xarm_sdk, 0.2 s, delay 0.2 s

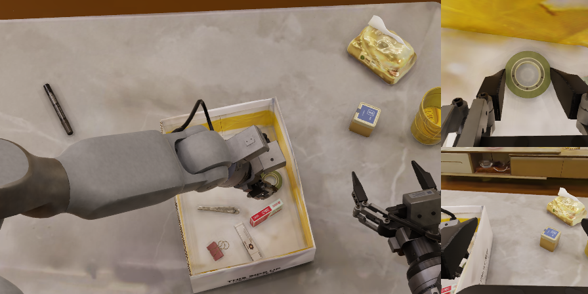R 414 -209 252, 96 14 -26, 14 -99 -2, 98. L 487 -55 19, 17 -47 -86, -95 -33 0, 47. Camera 106 65 1064, 40 -2 -92, -5 -100 0
right.set_servo_cartesian([414.1, -209.3, 251.6, -175.1, -75.1, 3.4])
right.set_gripper_position(850)
left.set_servo_cartesian([487.1, -55.2, 19.4, -179.8, -30.2, -71.0])
left.set_gripper_position(407)

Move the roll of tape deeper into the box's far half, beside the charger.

left.set_servo_cartesian([486.0, -53.1, 37.9, -179.8, -30.2, -71.0])
left.set_gripper_position(279)
